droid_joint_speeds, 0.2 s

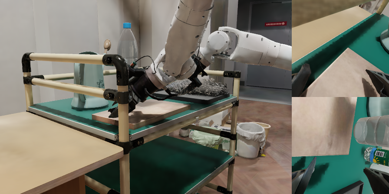R joints -58 -92 64 -75 -81 11 57, 615 8 104, 70 19 -69, 67 18 72, 82. L joints 177 62 -127 -75 -166 -36 33, 609 315 70, 69 38 -61, 62 -75 24, 85. Camera 5 829 262, 66 -72 -19, -74 -67 0

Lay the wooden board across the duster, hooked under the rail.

[0.06, -0.05, 0.01, 0.36, 0.03, -0.06, -0.29, 0.04, 0.00, 0.20, 0.36, 0.19, -0.49, 0.02, -0.39, 0.00]
